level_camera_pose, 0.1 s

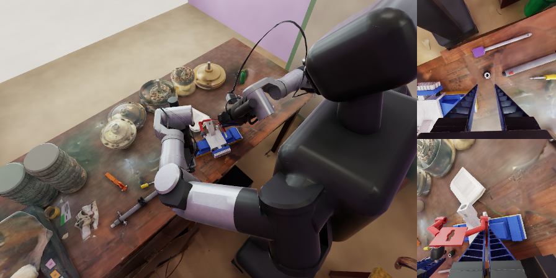R 71 815 584, -39 86 32, 92 33 23, 8. L -92 845 400, 9 97 -21, -93 1 -37, 41. Camera 910, 0 85 53, 100 0 0
R518704396461586532592533523008 L477711350509597479407501463041

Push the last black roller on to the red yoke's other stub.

R518704396461586532592533523000 L476713349509597477407500463042
